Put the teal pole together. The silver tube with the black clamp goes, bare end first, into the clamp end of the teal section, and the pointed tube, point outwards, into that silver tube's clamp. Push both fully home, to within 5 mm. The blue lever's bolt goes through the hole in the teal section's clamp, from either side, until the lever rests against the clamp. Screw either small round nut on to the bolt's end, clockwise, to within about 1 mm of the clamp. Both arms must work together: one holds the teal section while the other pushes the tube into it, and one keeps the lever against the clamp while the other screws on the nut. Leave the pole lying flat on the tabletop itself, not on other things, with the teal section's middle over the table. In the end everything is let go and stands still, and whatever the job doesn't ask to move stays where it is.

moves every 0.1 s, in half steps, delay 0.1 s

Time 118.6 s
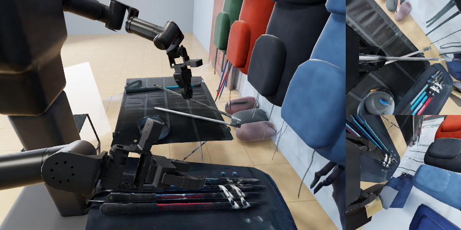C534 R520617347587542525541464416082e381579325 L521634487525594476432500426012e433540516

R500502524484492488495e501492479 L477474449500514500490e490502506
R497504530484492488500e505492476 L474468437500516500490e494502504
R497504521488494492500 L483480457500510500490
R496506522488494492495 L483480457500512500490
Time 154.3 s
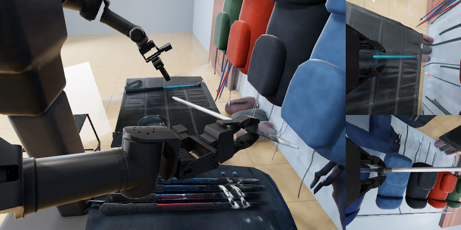C534 R556583359588500547488403522029e429551298 L495638558550586509517500401038e400532535

R520486467 L500508504500496500500
R517488473 L500506504
R512490479 L502506501
R511490481 L503504499
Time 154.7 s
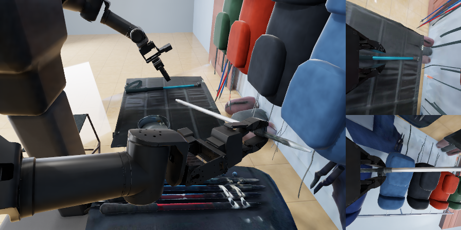C534 R559581353588500547488404524029e430550297 L495639560549586510520500402038e401533535

R511490481499500497490
R512490479
R510492478
R509492482
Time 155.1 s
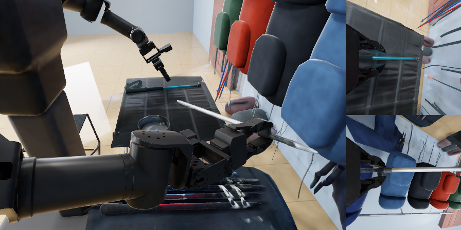C534 R561580351588500548486404524029e431549297 L495639560549586510520500402038e401533535

R507494486
R505494489
R504494491
R503494493
